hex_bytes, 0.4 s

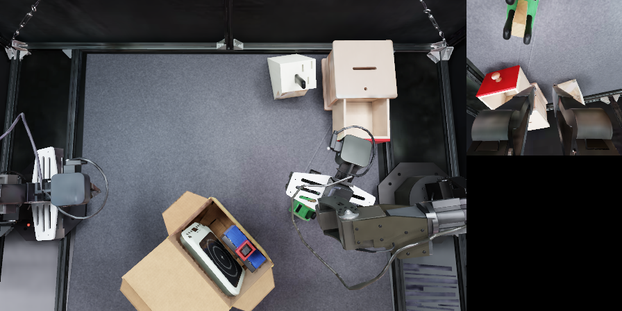R 177 659 49, 6 92 39, -96 -6 29, 18. L -268 629 21, 45 89 4, -10 1 100, 0. Camera 857, 0 99 14, 100 0 0

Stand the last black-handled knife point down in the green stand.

5DA8D189B75B6F96F4AD3800800800800800800FFF
